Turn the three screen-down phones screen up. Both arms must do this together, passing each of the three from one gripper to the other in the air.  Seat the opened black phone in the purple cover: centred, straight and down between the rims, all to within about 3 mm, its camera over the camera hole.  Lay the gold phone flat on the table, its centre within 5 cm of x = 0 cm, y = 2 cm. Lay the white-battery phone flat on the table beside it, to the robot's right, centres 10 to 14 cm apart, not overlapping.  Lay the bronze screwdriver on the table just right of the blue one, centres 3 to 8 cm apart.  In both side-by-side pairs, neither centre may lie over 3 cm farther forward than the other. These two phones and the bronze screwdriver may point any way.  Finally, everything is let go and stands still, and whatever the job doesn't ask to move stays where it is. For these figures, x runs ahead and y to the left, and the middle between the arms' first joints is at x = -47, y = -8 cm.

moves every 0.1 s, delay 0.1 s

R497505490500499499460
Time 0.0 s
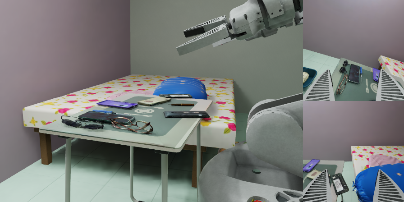C513 R567503553414537535537497593119e708459470 L517501422412536532521469593119e676459382

R494510480499497498460
R492515473499496496479
R492518470499495495505
R491515471499495496500
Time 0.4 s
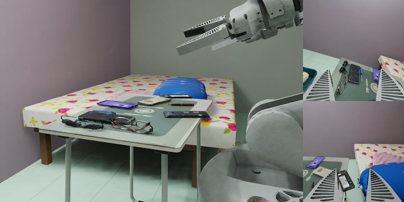C513 R565507544414541531533497594077e709458471 L517501422412536532521469593119e676459382

R490513471500495497500
R490515470500495496500
R491517470499495496500
R490516470499496496500
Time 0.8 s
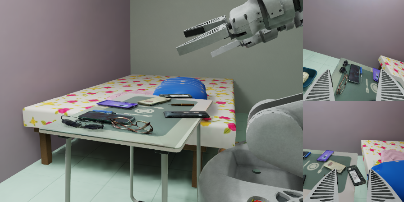C513 R561513532415546525526497596078e710460475 L517501422412536532521469593119e676459382

R490516470500496496500
R490515471500495496500
R489516471500495496500
R489516470500495496500
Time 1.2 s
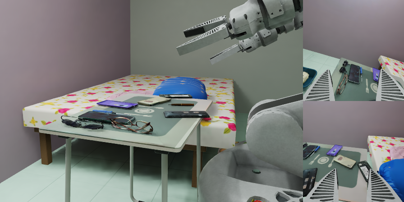C513 R557520519416551519520497598078e709464477 L517501422412536532521469593119e676459382

R489515471499495496500
R489515471499495496500
R489515471500496497500
R489515472500496497500
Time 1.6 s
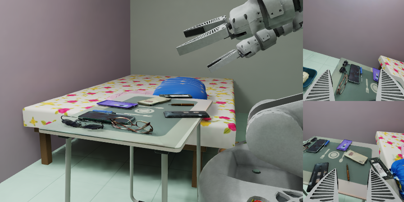C513 R553526506418556512513498599078e705470479 L517501422412536532521469593119e676459382

R489516471500495496500
R489516471500495496500
R489515472500496496500
R488515473500496496500
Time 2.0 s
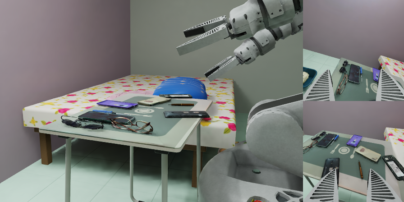C513 R549532493420560506506498600078e700477480 L517501422412536532521469593119e676459382

R488515473500496497500
R489513475499496497500
R493508484500498498500
R493506487500498499500
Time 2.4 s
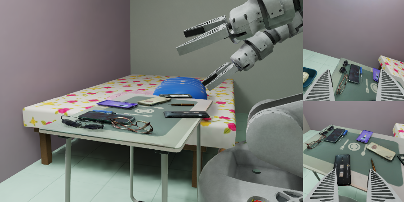C513 R545538483423564501500499600078e693482479 L517501422412536532521469593119e676459382

R494508486500498498500
R494507486500498498500
R495505489500498499500
R496504492
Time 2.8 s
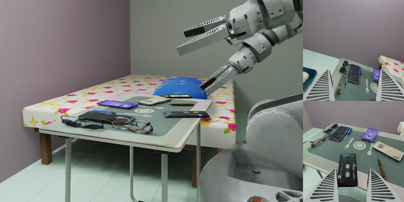C513 R543541477425566498498500600078e690484478 L517501422412536532521469593119e676459382

R497504493500499499500e494500492
R497503494e494499492
R498502493499499499500
R498503495
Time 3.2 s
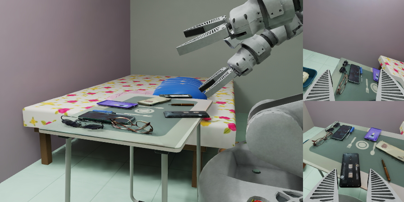C513 R542542474425567497496500600078e688484476 L517501422412536532521469593119e676459382

R498502495
R498502493500499499500
R498501496
hold
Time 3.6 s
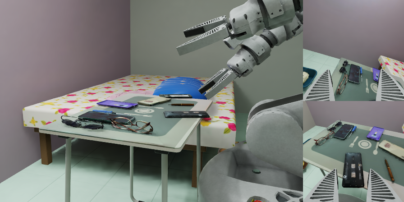C513 R542543472426567496495500600078e687484476 L517501422412536532521469593119e676459382

Re500498496
Re500498495
hold
hold
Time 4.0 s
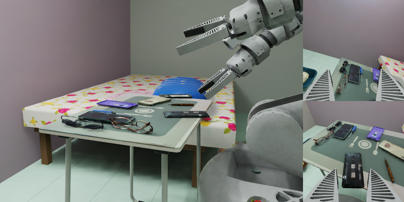C513 R541543472426567496495500600078e686484475 L517501422412536532521469593119e676459382

hold
R493508499
R486517499
R483519499
R484516498
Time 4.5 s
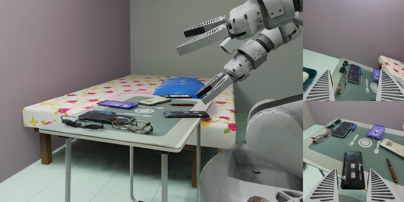C513 R539548472427568497495500600078e684485474 L517501422412536532521469593119e676459382

R489510498
R492508499
R493509500
R495507501
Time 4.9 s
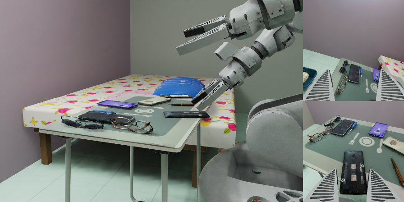C513 R535553472426568496495500600078e681487474 L517501422412536532521469593119e676459382

R496506501
R497505501
R497505500
R497504500
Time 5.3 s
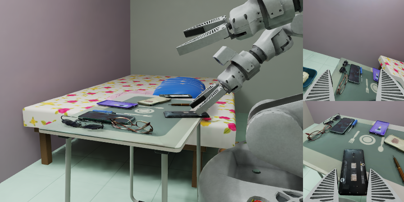C513 R534556472426568496495500600078e680487474 L517501422412536532521469593119e676459382

R497504501
R497503501
R498502501
R498502501
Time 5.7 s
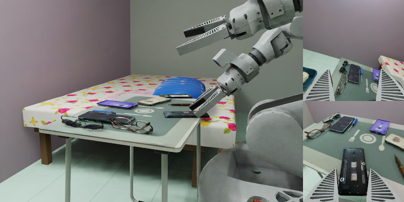C513 R534558472426568496495500600078e679488474 L517501422412536532521469593119e676459382

R498501501
hold
hold
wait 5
R500501500
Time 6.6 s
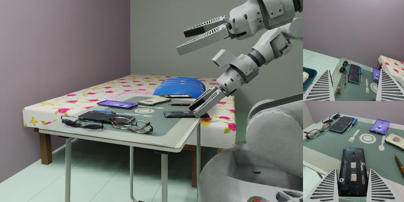C513 R533559472426567496495500600078e679488474 L517501422412536532521469593119e676459381

R500502500
Le497496480
R500503500 Le495494473
R501503500 L497505506499504497495
R501504500 L492507510501507494495
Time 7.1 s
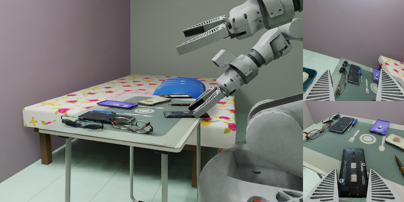C513 R533559472426567496495500600078e679488474 L517502422413537532521469593118e674459376

R501504500500500500495 L484506519502511491495e452551474
R500500500500500500495 L500500500500500500495
R500500500500500500495 L500500500500500500495
R501501501500500500495 L505506496501500497495
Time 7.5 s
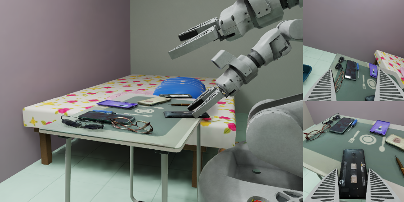C513 R532559472425566496495500600073e679488474 L515504425418542539525466591109e666469372

R501501500500500500495 L500503500500501498495
R501501500500500500495 L499499501500500500495
R502501499500500499495 L499499501500500500495
R502501499500500499495 L499499501500500500495
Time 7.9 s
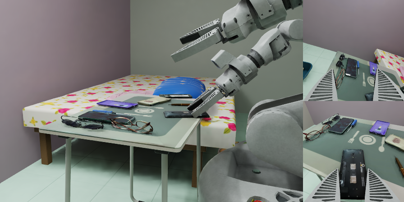C513 R532558472425566496495500600067e679488474 L515505424419543539525465590101e667468372

R502501500500500500495 L499499500500500500495
R501501500500500500507 L500499500500500500495
L500500499500500500495
R502490500500500499500 L496500503500501499495
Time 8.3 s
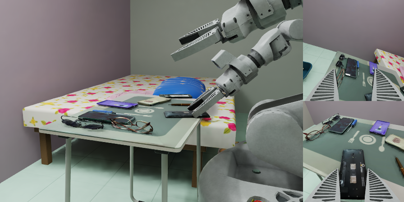C513 R532558472425566496495500600067e679488474 L515505424419544539525465590092e666468371

R503480500501499498500 L494500506500503498495
R495469505495500500500 L490500511500505498495e471523486
R487464510489502503500 L488500514499507498500e463527483
R488473509491503503500 L491501510499505498500
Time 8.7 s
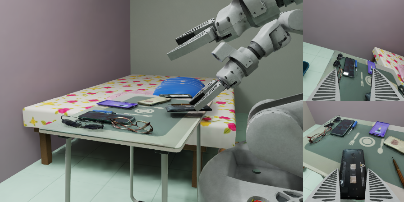C513 R533552473427568493495505600067e678488473 L513505427422546543528464589084e658475368

R486483509489503503500 L487505514500508494500
R482489513483503503500 L482511519501513489500e415546491
R478487517481504504500 L475510523501515489500e399526466
R476485515481504505500 L472509521500515489500e401498452
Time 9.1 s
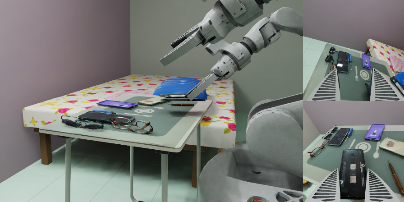C513 R527546479424563482500527596067e671490472 L508509436437554556537457583084e631486362

R477486514481504505500 L473513518499516488500e405480451
R477487514481504504500 L473514515498515488500
R477487514481504504500e471511509 L474513515499514488500
R477487514480504504500e472512513 L473511515500514489500e421457482
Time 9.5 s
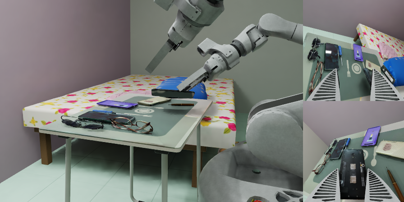C513 R521543484420554472503549587067e662492472 L501515444459562567544449574084e600481349

R478490518482504504500 L474509518501514488500e424453490
R478489515481504504500 L472509515501513488500
R477488514480504504500 L474504517505510489500
R477487514481503504500e474509519 L478500522510507489500e450473517
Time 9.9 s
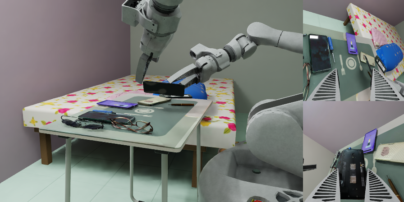C513 R514541491416542465506571570067e651496476 L494522454487565574547438563084e572467348

R477486514481503504500e477509523 L487499524513502489500
R479492519482504503500 L488496522515497490500
R480491517481504503500 L499500524516495490500
R479486513481503504500 L505502524517494490500e503507502
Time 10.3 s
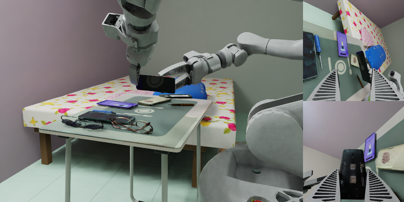C513 R506538498413528460506588548067e641498483 L491523463498552585538421549084e560463354

R484483508481503504500e487503514 L509504523517494489500e505507501
R489481504481504504500e495503510 L505507517515493490500
R496488506482505503500 L506504521516493490500
R498486504482505503500 L509505523516493490500
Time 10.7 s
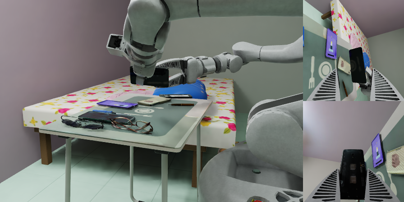C513 R502532501409511460503598519067e635499486 L494524473495529596520406529084e562468356

R498488500488502503500 L507504514510496493500e504510505
R498489499491501502500e506503505 L507504512509497494500e502506505
R498488501491502502500e509504506 L501501510509496495500
R501498503494502500500 L502501509507497496500
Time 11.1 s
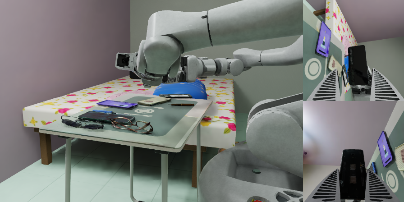C513 R501527500408501461500600503067e635499486 L496525479492515599510402516084e565473359

R500501502 L504501509506497496500
R499500502 L503501509506497496500
R499499502e514505510 L503502506505498497500
R499498502e517506513 L502501505504499497500
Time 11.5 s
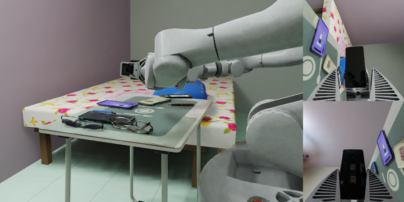C513 R501527500408500462500600500067e636499487 L497525481489509599506401510084e566477361

R502506505 L502502505504499497500
L502501505503499498500
R500497499 L501501505503499499500
R500498499e514504511 L502501504503499498500
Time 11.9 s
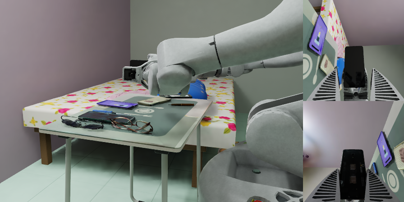C513 R501527501407500462500600500067e640500490 L497526483488504599503400504084e566478363

Re515504512 L502502504502499498500
R502506503 L501500504502499499500
L501501503502499499500
R499499499 L501501502
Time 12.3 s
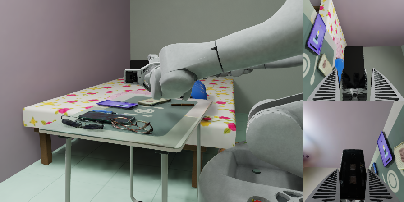C513 R501527501407500462500600501067e642501492 L498526484487502599501400502084e567480364

R499499499 L502502501
Re506502505
Re506501504
R501502501
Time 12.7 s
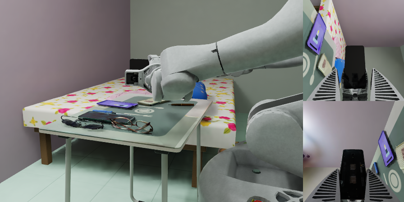C513 R501527501407500462500600500067e643501493 L498526484487501599501400501084e567480364

hold
hold
hold
hold
hold
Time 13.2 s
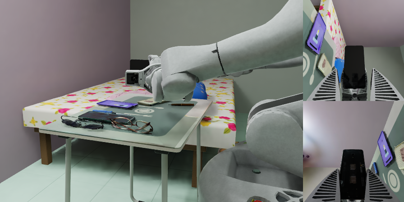C513 R501527501407500462500600500067e644501493 L498526485487501599501400501084e567480364

hold
L495500510501499500500
L491501520
L488500524
L488498521
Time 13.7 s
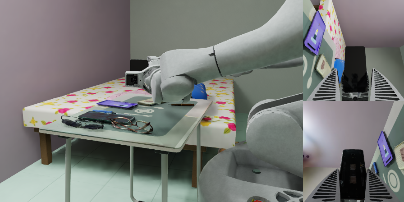C513 R501527501407500462500600500067e644501493 L497527489486500599500400500084e566481367

L491497514
L494498512500499500500
L495500511
L496499509
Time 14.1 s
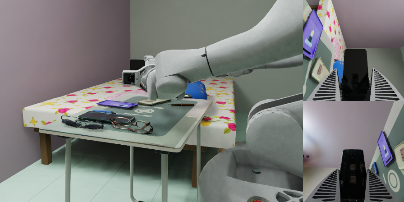C513 R501527501407500462500600500067e644501493 L494527495486501599500400501084e563482371

L497498508
L498499507
L498499506
L498499506
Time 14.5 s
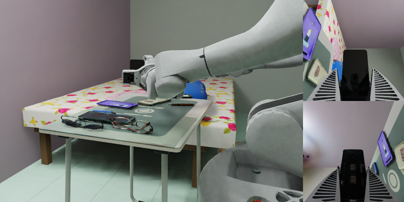C513 R501527501407500462500600500067e644501493 L494527498485500599500400500084e563483373

L499499506
L499500504
L499499503
L499498504
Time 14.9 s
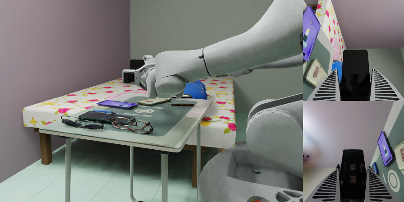C513 R501527501407500462500600500067e644501493 L494527500485500599500400500084e563483374

L499499503500500500492
L499499502501500500492
L498499500501499500480
L498499500500499500484
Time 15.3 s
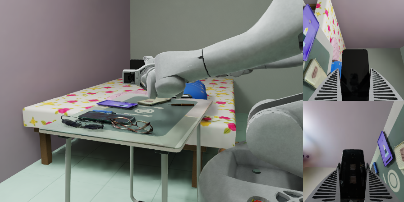C513 R501527501407500462500600500067e644501493 L494527501485500599500400500071e562484375

L498499500499500500489
L498499500500500500490
L499499499500500500490
hold
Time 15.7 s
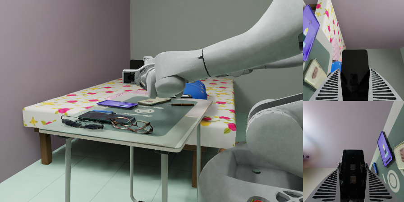C513 R501527501407500462500600500066e644501493 L493527501485500599500400500071e562484375

hold
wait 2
R500499499500500500521
R500499499500500500521
R500500500500500500512
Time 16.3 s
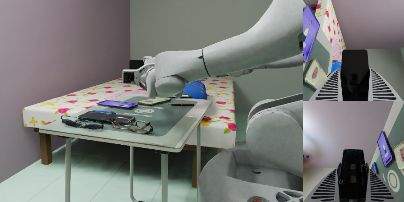C513 R501527501407500462500600500079e644501493 L493527501485500599500400500071e562484375

hold
R512500505
R524500510e522501507
R533504514506498498500e529502512 L498502500496500502490
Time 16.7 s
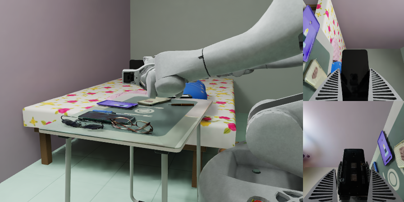C513 R505526502408499462499600499085e647502494 L493527501485500599500400500071e563483374

R536509513512496496500 L497505500493500504490
R526508507516494494500 L495508500488501505490
R516509502518493493500 L494511499484501506490
R511506501518493494500 L494510499483501507490
